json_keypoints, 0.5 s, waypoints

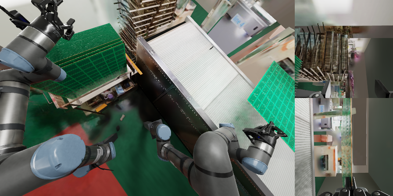R -123 -887 270, 40 -92 0, -1 0 100, 4. L 742 46 349, 80 -61 0, 0 1 100, 70. Camera 182 -100 674, 18 -23 -96, -32 -93 16
{"right": {"points": [-170.6, -777.2, 269.8, -123.0, -887.4, 258.0, -123.1, -887.4, 281.6]}, "left": {"points": [646.5, 118.5, 348.6, 742.1, 46.2, 394.2, 741.9, 45.5, 303.8]}}

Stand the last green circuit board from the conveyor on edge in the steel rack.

{"right": {"points": [-62.6, -796.1, 282.5, -1.6, -899.5, 273.3, -1.5, -899.3, 293.4]}, "left": {"points": [646.6, 118.8, 349.0, 742.1, 46.3, 394.3, 741.9, 45.8, 304.1]}}
